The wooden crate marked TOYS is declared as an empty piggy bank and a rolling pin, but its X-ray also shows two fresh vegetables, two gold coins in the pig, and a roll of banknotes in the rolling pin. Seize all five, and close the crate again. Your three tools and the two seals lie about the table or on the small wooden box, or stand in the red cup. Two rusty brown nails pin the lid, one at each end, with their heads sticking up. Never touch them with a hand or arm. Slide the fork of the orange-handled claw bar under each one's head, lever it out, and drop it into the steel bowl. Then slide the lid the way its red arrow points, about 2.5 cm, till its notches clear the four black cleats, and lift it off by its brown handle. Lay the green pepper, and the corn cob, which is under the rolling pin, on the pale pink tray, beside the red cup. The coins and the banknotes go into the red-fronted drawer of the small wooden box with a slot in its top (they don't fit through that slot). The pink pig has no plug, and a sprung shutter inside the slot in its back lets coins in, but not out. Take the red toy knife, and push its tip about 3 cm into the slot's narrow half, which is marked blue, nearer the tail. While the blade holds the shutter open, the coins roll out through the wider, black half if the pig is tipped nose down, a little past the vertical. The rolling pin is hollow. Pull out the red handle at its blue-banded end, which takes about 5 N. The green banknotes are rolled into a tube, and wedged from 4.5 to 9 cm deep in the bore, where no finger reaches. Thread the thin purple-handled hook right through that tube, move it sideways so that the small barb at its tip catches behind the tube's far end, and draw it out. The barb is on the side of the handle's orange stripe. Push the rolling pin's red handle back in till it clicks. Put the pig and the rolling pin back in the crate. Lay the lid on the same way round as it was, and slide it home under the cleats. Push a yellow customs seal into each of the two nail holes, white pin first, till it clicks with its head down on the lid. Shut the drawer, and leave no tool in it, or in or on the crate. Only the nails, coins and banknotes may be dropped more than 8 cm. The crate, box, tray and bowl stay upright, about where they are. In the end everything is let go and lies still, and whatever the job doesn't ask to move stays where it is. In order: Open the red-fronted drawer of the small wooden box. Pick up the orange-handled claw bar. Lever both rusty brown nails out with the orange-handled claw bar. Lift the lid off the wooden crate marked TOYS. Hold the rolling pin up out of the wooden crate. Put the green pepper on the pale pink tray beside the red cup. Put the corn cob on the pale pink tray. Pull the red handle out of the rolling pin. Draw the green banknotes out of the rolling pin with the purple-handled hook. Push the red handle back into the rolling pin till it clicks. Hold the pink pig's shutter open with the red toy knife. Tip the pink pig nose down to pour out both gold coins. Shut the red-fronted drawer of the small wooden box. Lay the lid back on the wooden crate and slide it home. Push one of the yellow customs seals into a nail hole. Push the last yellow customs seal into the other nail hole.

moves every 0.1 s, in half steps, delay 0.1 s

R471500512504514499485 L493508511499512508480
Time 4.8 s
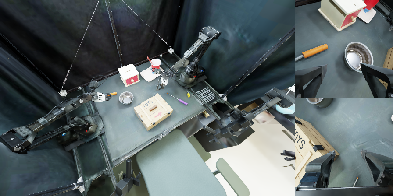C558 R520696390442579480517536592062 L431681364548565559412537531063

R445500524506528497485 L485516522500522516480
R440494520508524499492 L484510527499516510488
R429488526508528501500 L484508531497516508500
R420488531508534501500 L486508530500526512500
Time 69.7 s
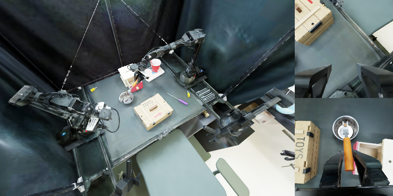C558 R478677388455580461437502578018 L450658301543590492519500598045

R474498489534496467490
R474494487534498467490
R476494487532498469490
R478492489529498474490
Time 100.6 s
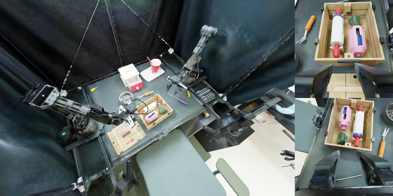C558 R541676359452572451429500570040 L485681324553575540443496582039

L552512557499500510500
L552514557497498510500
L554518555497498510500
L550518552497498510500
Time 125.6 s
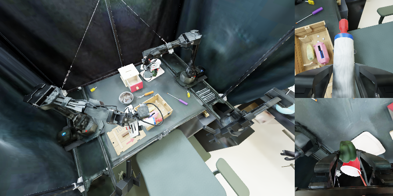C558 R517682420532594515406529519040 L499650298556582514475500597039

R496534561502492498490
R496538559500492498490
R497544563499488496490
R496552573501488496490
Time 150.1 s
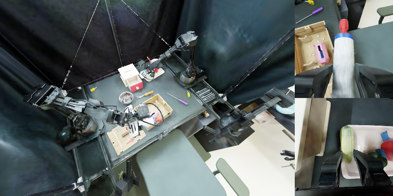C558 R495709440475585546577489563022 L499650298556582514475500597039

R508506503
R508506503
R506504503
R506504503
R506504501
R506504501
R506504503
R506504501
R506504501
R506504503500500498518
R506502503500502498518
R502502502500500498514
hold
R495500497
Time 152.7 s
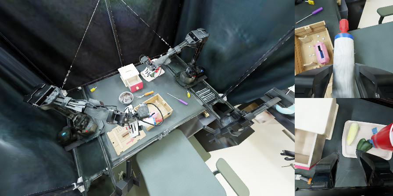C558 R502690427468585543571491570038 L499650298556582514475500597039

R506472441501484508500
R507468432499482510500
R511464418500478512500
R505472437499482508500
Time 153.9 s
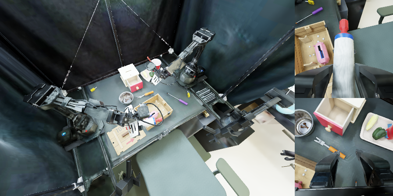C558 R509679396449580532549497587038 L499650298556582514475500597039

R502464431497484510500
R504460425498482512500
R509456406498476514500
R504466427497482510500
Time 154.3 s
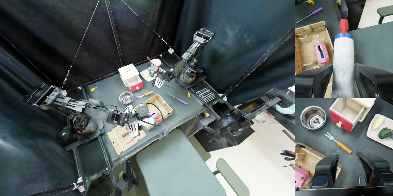C558 R511674386443578527541499591038 L499650298556582514475500597039

R504468431499482510500
R506464424499482510500
R511458408498478512500
R508464426497482510500
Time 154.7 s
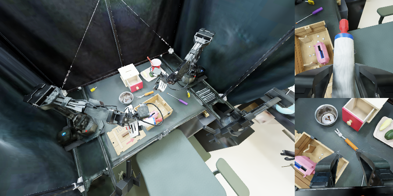C558 R513671375438575521532499595038 L499650298556582514475500597039

R506462428497482510500
R507460422497482510500
R515456405497478510500
R512464426497482508500
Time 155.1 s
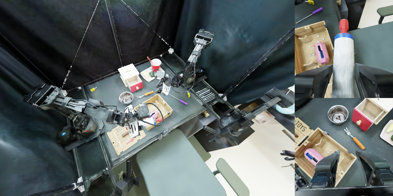C558 R516666365433573516524501597038 L499650298556582514475500597039

R512464428497480510500
R509458422497480510500
R515456407498476512500
R512464428497482510500
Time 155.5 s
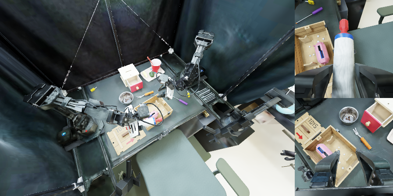C558 R518662354430570509515502599038 L499650298556582514475500597039

R514462427497482510500
R513456419497480510500
R517452407497476510500
R516462429497480508500
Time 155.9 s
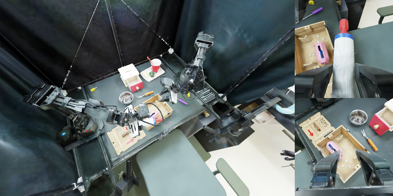C558 R520659343426568503505502600038 L499650298556582514475500597039

R515460431497482510500
R515454421497480510500
R521452408498476512500
R519460431497482508500
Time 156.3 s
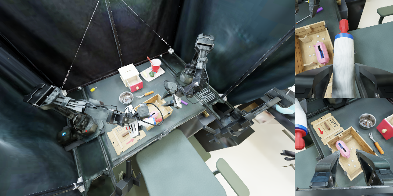C558 R523655332424565496495501600038 L499650298556582514475500597039

R518458429497482510500
R517454421497480510500
R522450412495478511500
R521456430495482509500
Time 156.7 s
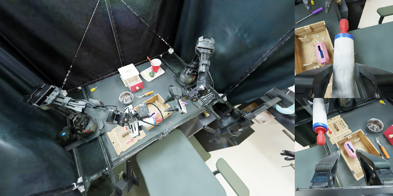C558 R525651321423562489486500599038 L499650298556582514475500597039

R513462438495484509500
R509462438495484509500
R508464438495484509500
R509466446495486509500
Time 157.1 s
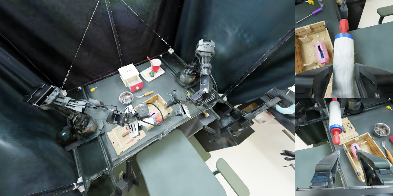C558 R526648312422560484479499598038 L499650298556582514475500597039

R503474461495490507500
R496478472495492505500
R493482477495494505500
R489484481495496505500
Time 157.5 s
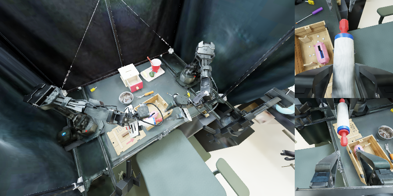C558 R526648308422559481475499597038 L499650298556582514475500597039

R484484486495498505500
R482482486495498505500
R482480486495496505500
R488478488495496505500
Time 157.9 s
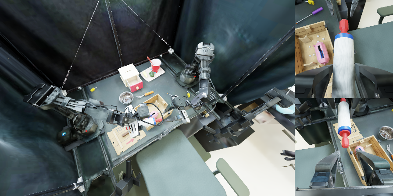C558 R524650307422559481475498597038 L499650298556582514475500597039

R492476489495496505500
R498474488495496505500
R498474488495498505500
R499474490495498505500
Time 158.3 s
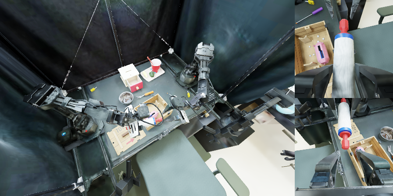C558 R523650307422559480475499597038 L499650298556582514475500597039

R499474490495498505500
R499474490495498505500
R501474490494498503500
R501472490494498503500
R501474490494498503500
R501474490495496505500
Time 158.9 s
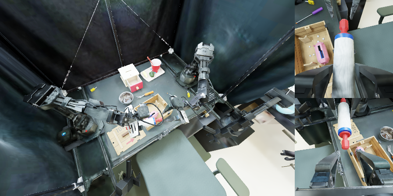C558 R523650307422559481475499597038 L499650298556582514475500597039

R501474490495496505500
R499474490495496505500
R501474490495498505500
R499476492495498505500
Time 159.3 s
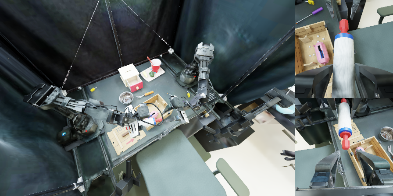C558 R523650306422559480475499597038 L499650298556582514475500597039

R501476492497498505500
R501476492496498503500
R501476492494498503500
R501474490494496503500
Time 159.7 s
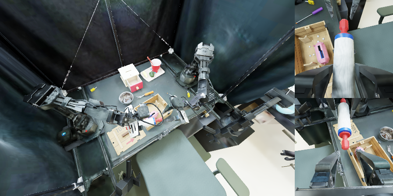C558 R523650307422559481475499597038 L499650298556582514475500597039

R501472490495496505500
R501472490495496505500
R501474492495498505500
R501474492495498505500
R501474492494498503500
R501476490494498503500
R501476490494498503500
R492478487495496505505
R484480484493496505505
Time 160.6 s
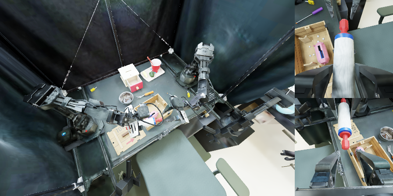C558 R523650306422559480475499597039 L499650298556582514475500597039

R479480483493498505500
R484478486493498505500
R488476486493498505500
R485474482493496505500
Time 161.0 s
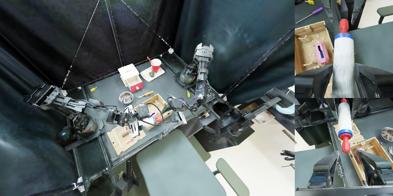C558 R520652306422559480475499597043 L499650298556582514475500597039

R483478482493498505500
R482478484493498505500
R488474484493498505500
R492472487493496505500
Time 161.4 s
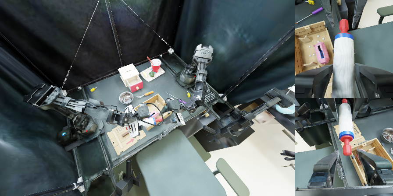C558 R518653304421558480475500597043 L499650298556582514475500597039

R496470488495496505500
R496470488495498505500
R497470490495498505500
R499472490495498505500
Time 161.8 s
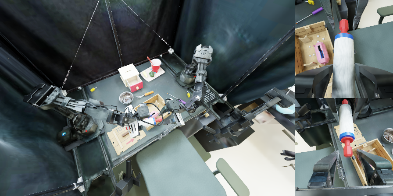C558 R517653304421558479474500597043 L499650298556582514475500597039

R497470492495498505500
R499470490495498505500
R497470492495498505500
R499472492495498505500
R499472490495496505500
R499472490495496505500
R499472492495498505500
R497472494495498505500
R499472492495498505500
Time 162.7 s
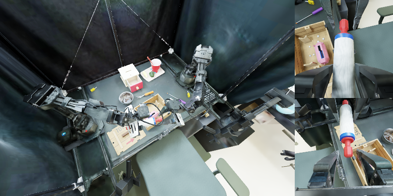C558 R517653304421558479474500597043 L499650298556582514475500597039

R501472492494498503500
R501472492495498505500
R499472492495498505500
R499472492495498505500
R501472492494496503500
R501474492494496503500
R499472492495498505500
R499470492495498505500
R499472492495498505500
R499472492495498505500
R499472492495498505500
R501472492495498505460
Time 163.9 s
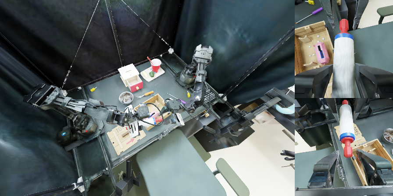C558 R517653304421558479474500597043 L499650298556582514475500597039

R501474492494498503460
R501472492494498503471
R501472492494498503481
R501474492494498503481
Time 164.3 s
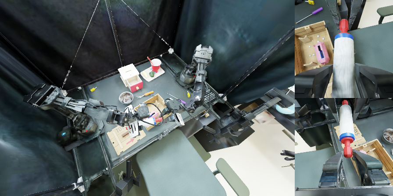C558 R517653304421558479474500597019 L499650298556582514475500597039

R501474490494498503481
R501474492494498503490
R499472490495498505490
R520472495495496505490
R538472499495496505490
R549476503496496503490
R561474502496494503490 L497500494
R563476501496494503490 L499500492
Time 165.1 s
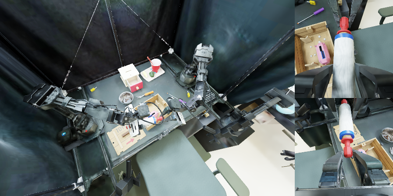C558 R520653306421557480475500597019 L499650299556582515474500597039

R559474502494496503490 L499500494
R559472504494496503490
R563474505494496503490
R568462521494492503490 L499500504
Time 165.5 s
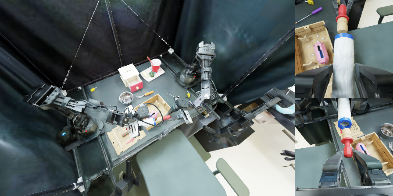C558 R529653308421558480475500597019 L499650297556582514475501597039

R570456537496488501490 L501500504
R560454540496486501490 L501500504
R557462545496486501490 L501500504
R559468548498484498490 L501500504
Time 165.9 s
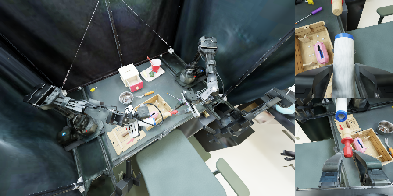C558 R539650315423559477471500596019 L499650297556582514475501597039

R564468552498482498490
R547476534498486498490
R547482534498486500490
R552488541500484498490
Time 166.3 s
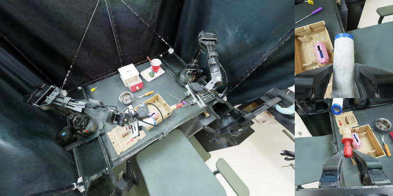C558 R547648324426561472465500594019 L499650297556582514475501597039

R564488550500480498490
R549488533500484500490
R549492533500484500490
R553496543500484498490
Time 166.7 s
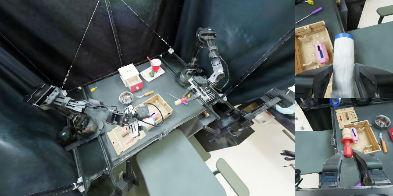C558 R555647333429562467458500591019 L499650297556582514475501597039

R562496550500482498490
R545494532500486500490
R542512528502486500490
R545530534502486498490
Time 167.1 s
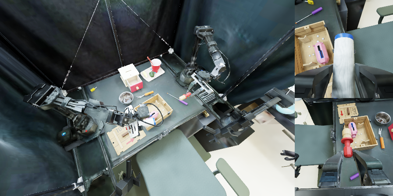C558 R563648342433564463452500588019 L499650297556582514475501597039

R542526528500488498490
R532542514500490500490
R521560503500492500490
R516572500500492502490
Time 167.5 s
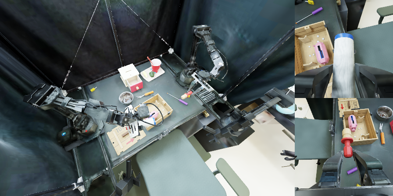C558 R568655348435566461449501586019 L499650298556582514475501597039

R514576496500492502490
R511578492500492502490
R511580490502492502490
R511556490503494504490
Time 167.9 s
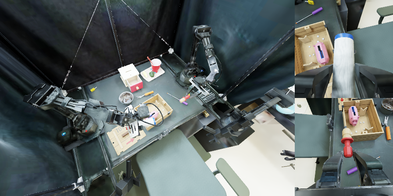C558 R569669349436566461448501586019 L499650298556582514475501597039

R511556490501494504490
R511566490500494502490
R511580490500492502490
R509558491500492502490
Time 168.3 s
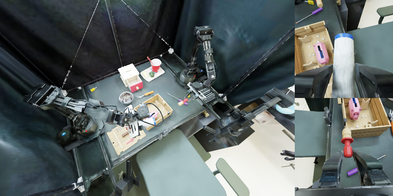C558 R569681349436566461449501586019 L499650298556582514475501597039

R509556493502492502490
R509566493500494502490
R509574493502494502490
R509558493503492504490
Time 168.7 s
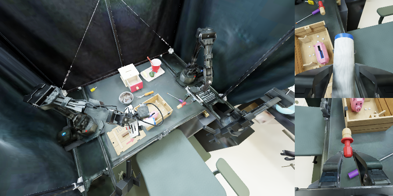C558 R570693349436566461449501586019 L499650298556582514475501597039

R509546493502492502490
R509544493502492502490
R509540493502494502490
R507534493
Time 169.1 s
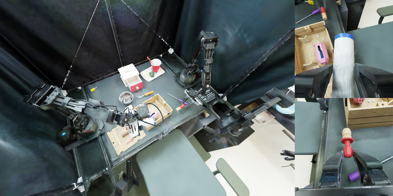C558 R570702349436566460448501585019 L499650298556582514475501597039

R507524495
R507520495
R507518495
R507518495
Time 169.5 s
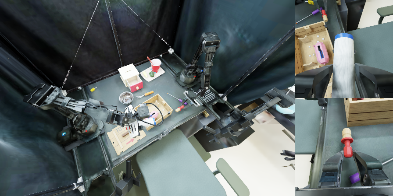C558 R570706349436566460448500585019 L499650298556582514475501597039

R507520495
R507518495
R507518495
R507510495
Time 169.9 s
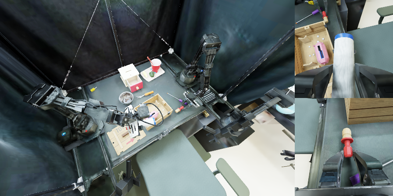C558 R570709349436566460448500585019 L499650298556582514475501597039

R508506497
R507502495
R507502495
R508504497
R508502497
R507502495
R507502495
R507502495
R507500495
R507502495
R506502497
R507502495
R505502495
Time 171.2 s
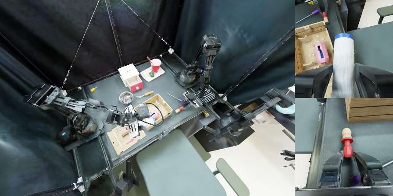C558 R570710349436566460447500585019 L499650298556582514475501597039

R507500495
R507500495
R505500495
R507500495
R507500495
R507500495
R505500495
R508500497
R506500497
R504500497
R504500497
R504500497
R503500495498498500527
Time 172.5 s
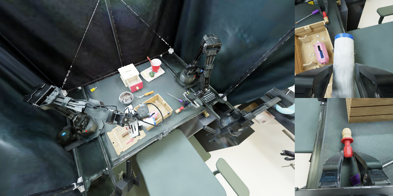C558 R570710349436566460447500585019 L499650298556582514475501597039

R504500497498498500527
R502500498500498500521
hold
hold
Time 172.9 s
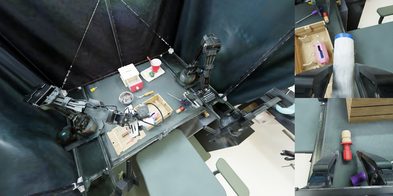C558 R570710348436566459446500584044 L499650298556582514475501597039

hold
R503470495
R503440492498500500500
R505430495494510501500
